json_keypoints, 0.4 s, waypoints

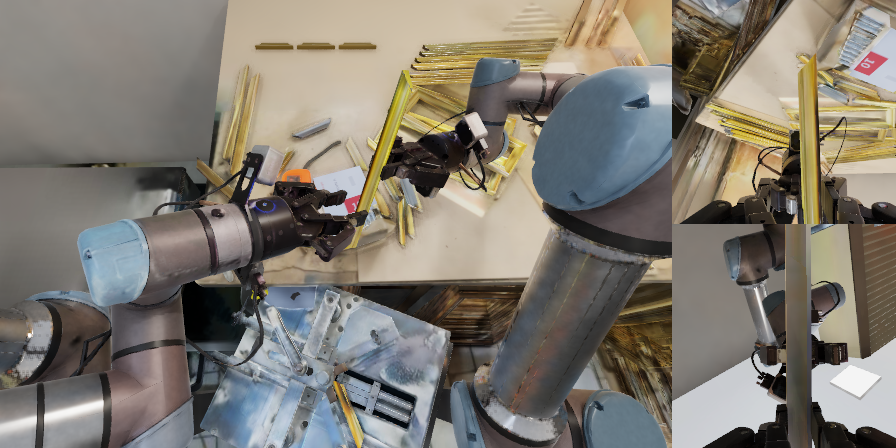R 373 -78 305, -45 79 42, -78 -58 25, 21. L 308 -25 298, 43 -78 -46, 80 56 -21, 44. Camera 79 0 757, 40 -1 -92, -1 -100 1
{"right": {"points": [427.0, -172.8, 253.7, 389.2, -66.6, 299.5, 357.4, -90.0, 309.6]}, "left": {"points": [256.6, 69.0, 352.5, 333.3, -6.8, 290.9, 281.8, -42.8, 304.5]}}

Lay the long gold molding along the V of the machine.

{"right": {"points": [426.9, -173.0, 253.7, 380.8, -72.7, 301.9, 365.1, -84.4, 306.9]}, "left": {"points": [295.9, 37.5, 331.0, 374.6, -38.1, 271.8, 324.6, -75.2, 287.5]}}
